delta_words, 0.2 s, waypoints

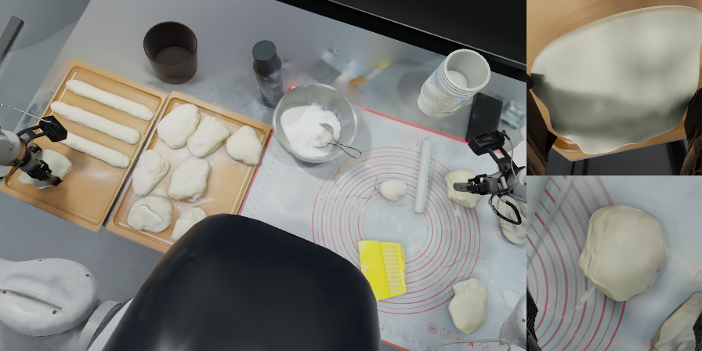R 544 937 229, -11 94 33, 94 0 33, 120. L -596 998 271, 0 100 0, 71 -1 -70, 99. Camera 1024, 0 97 24, 100 0 0

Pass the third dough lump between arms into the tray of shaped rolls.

R left 1 tipaway 0 close 1 L left 3 down 1 near 1 tipaway 0 close 6
